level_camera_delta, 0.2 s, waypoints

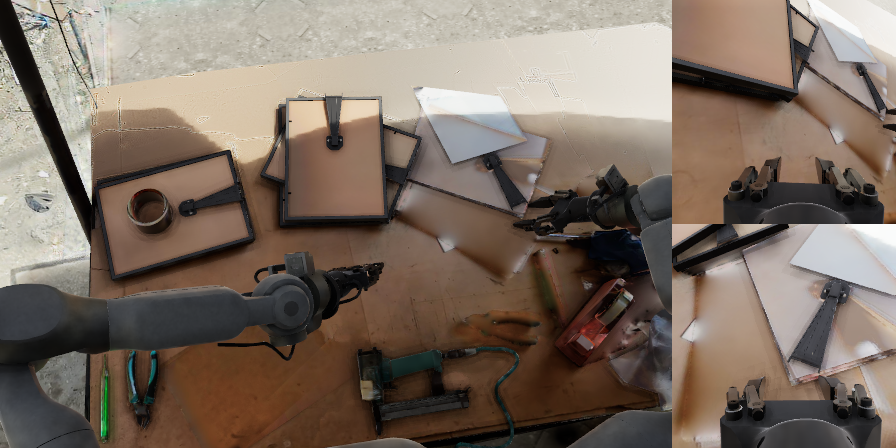R 396 1191 499, -53 81 26, 62 16 77, 63. L 68 1114 360, 51 72 48, 83 -55 -6, 41. Camera 1207, 0 93 37, 100 0 0

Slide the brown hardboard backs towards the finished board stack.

R502501498500500500499 L500502501500500500499
